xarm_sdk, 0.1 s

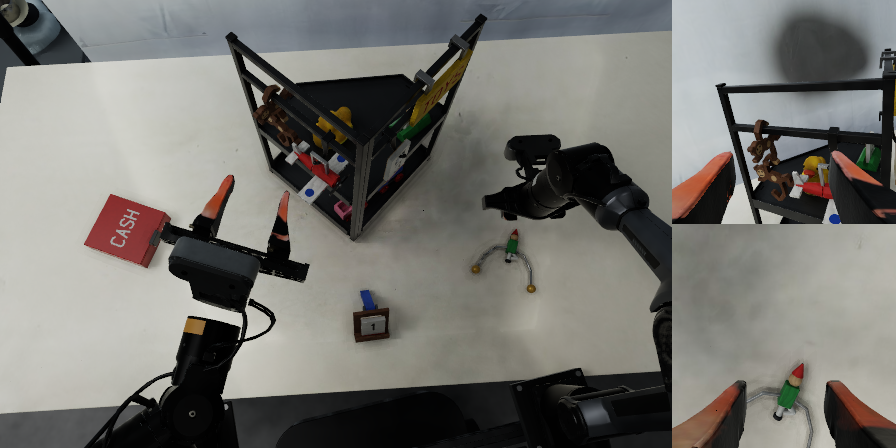R 329 -279 93, 10 -4 -99, -5 -100 4, 52. L 283 138 362, 94 -34 0, -33 -93 -16, 60. Camera 73 59 874, 31 -2 -95, -8 -100 -1
right.set_servo_cartesian([328.6, -278.5, 93.1, 177.8, -6.1, -2.9])
right.set_gripper_position(445)
left.set_servo_cartesian([282.9, 138.0, 361.5, -90.8, -81.0, -108.8])
left.set_gripper_position(508)

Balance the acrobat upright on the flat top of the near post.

right.set_servo_cartesian([314.7, -282.0, 75.0, 179.9, 3.3, -11.7])
right.set_gripper_position(441)
left.set_servo_cartesian([282.9, 138.0, 361.5, -90.8, -81.1, -108.8])
left.set_gripper_position(514)
